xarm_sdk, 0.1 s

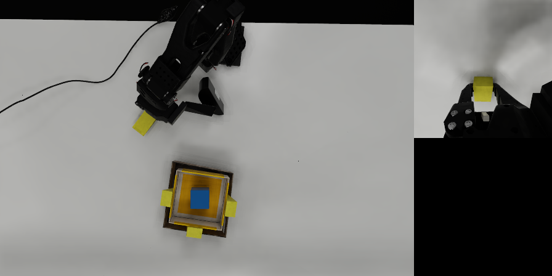R 132 -111 16, 21 -16 -97, 53 85 -2, 26. Camera 184 -2 738, -2 0 -100, -11 99 1
arm.set_servo_cartesian([132.5, -110.7, 16.2, -178.6, 14.9, 148.6])
arm.set_gripper_position(191)

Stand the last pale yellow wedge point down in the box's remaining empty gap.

arm.set_servo_cartesian([134.0, -111.7, 18.9, -178.6, 15.0, 148.7])
arm.set_gripper_position(105)
